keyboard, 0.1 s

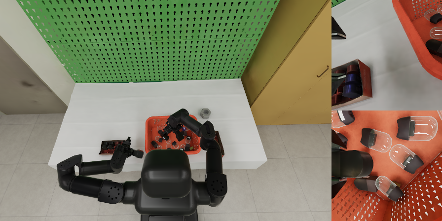R -48 1289 564, -45 89 -6, -67 -38 -64, 36. L -316 1202 450, -12 83 54, -34 48 -81, 53. Camera 1403, -2 85 53, 100 2 0

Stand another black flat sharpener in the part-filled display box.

R> a6 r4 s3 k2 e4 x36 L> d13 r2 s4 i2 e1 j1
